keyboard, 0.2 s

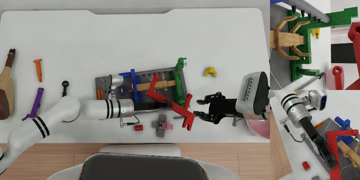R 187 628 84, -61 79 11, 37 16 91, 31. L 100 706 102, 91 39 10, 39 -92 0, 12. Camera 861, -2 98 22, 100 2 0

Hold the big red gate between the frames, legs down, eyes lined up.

R> w1 x1 L> x12
